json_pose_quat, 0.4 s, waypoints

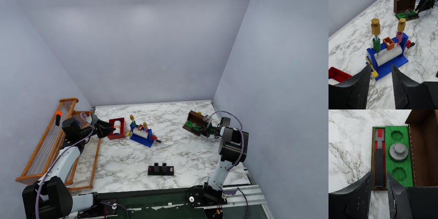R 412 -355 51, 59 72 -37, 78 -63 3, 25. L 359 214 251, 49 -87 -8, -87 -50 0, 33. Camera -111 -68 879, 67 -4 -74, -8 -100 -2
{"right": {"position": [0.412, -0.355, 0.051], "rotation": [0.230, -0.743, -0.363, -0.513], "gripper": 0.025}, "left": {"position": [0.359, 0.214, 0.251], "rotation": [0.340, 0.636, -0.370, 0.586], "gripper": 0.033}}

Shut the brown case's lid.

{"right": {"position": [0.439, -0.376, 0.125], "rotation": [0.199, -0.772, -0.333, -0.503], "gripper": 0.024}, "left": {"rotation": [0.340, 0.636, -0.370, 0.585], "gripper": 0.034}}
